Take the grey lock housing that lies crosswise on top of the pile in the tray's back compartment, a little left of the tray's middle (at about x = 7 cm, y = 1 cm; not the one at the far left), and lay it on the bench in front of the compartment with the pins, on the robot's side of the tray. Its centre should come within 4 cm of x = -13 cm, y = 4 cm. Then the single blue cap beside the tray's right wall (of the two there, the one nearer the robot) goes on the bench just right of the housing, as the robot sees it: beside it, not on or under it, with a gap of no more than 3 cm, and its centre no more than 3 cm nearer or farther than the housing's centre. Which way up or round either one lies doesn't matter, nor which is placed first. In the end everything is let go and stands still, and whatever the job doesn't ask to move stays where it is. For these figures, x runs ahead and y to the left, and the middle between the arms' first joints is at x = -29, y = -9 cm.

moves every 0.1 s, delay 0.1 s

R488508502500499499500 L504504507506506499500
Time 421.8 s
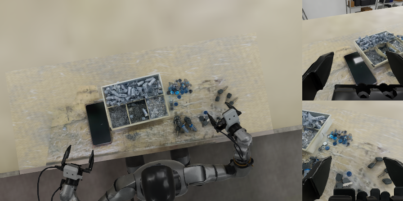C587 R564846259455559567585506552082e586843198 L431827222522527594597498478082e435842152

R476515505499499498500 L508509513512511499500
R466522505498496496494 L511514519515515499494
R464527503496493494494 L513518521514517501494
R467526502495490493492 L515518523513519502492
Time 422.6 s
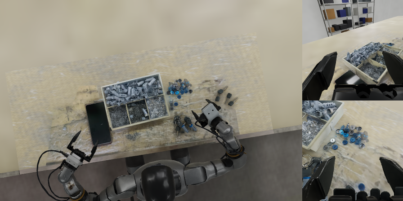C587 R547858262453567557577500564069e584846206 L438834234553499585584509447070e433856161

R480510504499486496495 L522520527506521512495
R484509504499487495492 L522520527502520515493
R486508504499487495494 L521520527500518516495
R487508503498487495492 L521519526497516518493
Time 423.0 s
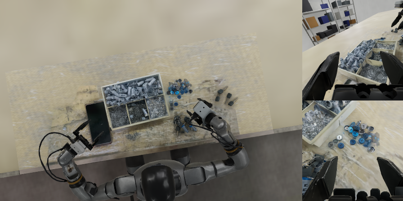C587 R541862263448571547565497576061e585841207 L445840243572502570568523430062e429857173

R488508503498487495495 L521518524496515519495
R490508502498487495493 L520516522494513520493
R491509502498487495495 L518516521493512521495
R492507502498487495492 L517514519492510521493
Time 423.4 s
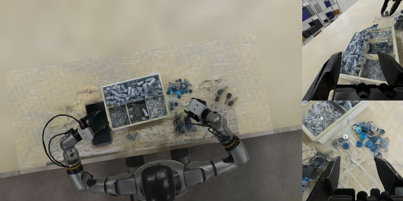C587 R537865263446576537552496585052e584837211 L452845252580521556548533419054e426851184

R492507502498487495495 L515514518491508522495
R493507501498488494492 L514515517490507522493
R494507501498488494495 L513514517490506522495
R494507501498487495492 L512513516489504522493e506479530
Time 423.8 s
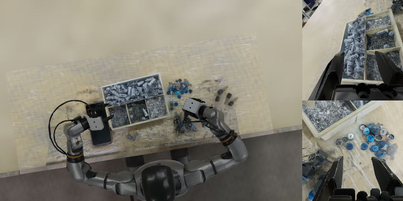C587 R534867264446580526538496592043e582835216 L458848259578545544530535411046e426845196

R494507502498487495495 L511512515489503522495e508478529
R494505502499487495492 L510512514489503523493
R494504502499487495495 L509511514489502522495
R495504502499487495500 L508509514489501523500
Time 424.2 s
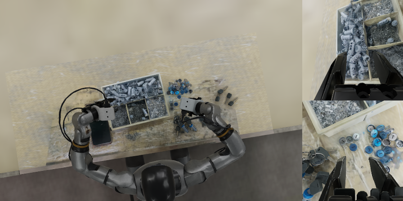C587 R531869264447584515523497597034e580835220 L463852265565568533515530406038e429838207

R494503502499487495500 L506506513490500523500
R496501502500491497500 L503502509494500516500e512479516
R497500502500491497500 L502501508495500514500e512479512
R496499502500492497500 L503500507495500513500
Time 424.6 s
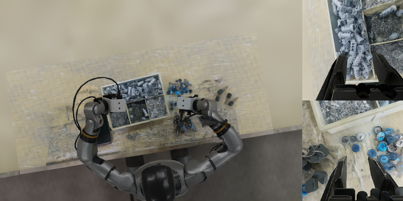C587 R530871263450587505510500599033e577836224 L465854268547585523508522403037e435832216

R495499503501491497500 L508499508495501512500
R497498502501494499500 L503497506498500509500
R497498502501495499500 L501496505499500508500
R495496503501494499500 L503495506499500509500
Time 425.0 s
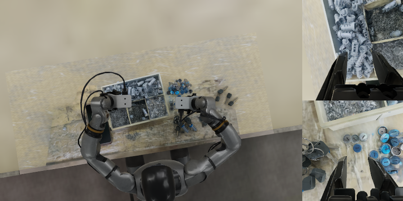C587 R530873263453588500502501600033e576836226 L466856270537591517504516401037e440827220

R495497503501493498500 L506494507498501511500
R495497503501492498500 L506495507497501511500
R496497502501495499500e497492504 L504496505498500507500
R496496503502497500500e499492502 L503495503500500503500
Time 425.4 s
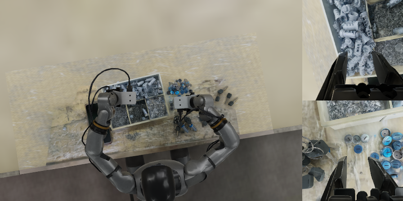C587 R529873264456590496495502600033e574836228 L467856272525596513502513401037e444823223

R497496501 L502493501
R496496501 L504491501
R496494502 L504491502503501500500
R497494503 L504490502503501499500
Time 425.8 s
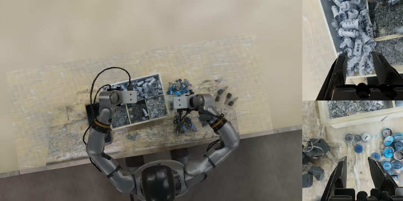C587 R529874263457590495494503600033e574834228 L467857272523597511503511401037e445822224

R496494503 L503490502
R496494502502499502500 L504490502503501499500
R496494502 L504490502503501500500
R496494502 L503490502503501500500
R497494503 L503490502503501500500
R497494503 L504490502503501500500
R497494503 L504490502503501500500
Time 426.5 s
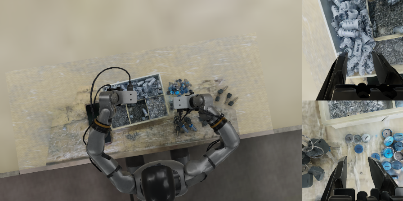C587 R529874263456590494493503600033e574834228 L467857272523597511503511401037e445822224

R496494502 L504490502503501500500
R496494502 L504490502503501499500
R492495501 L510492503497501501479
R487496501 L515498503490501503479
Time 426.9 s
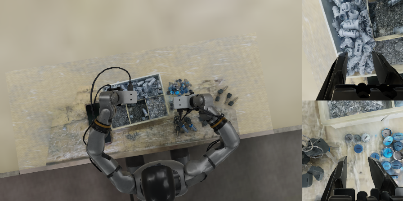C587 R529874264456590495494503600033e574834228 L467857272523597511503511401033e446822224

R486499501 L512503503491500503486
R488501501 L502507502496498501500
R491502502 L496506501
R492502501 L500504501
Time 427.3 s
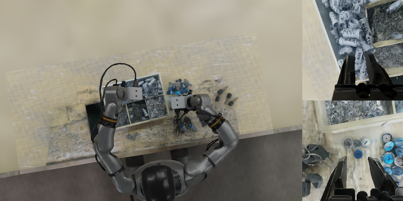C587 R526875263456590495494503600033e573835229 L471858273520598503502503400015e454818227

R493503501 L501505500
R494504501 L501505501
R495504502 L501506500e501495499
R496502502 L500505501e502494499
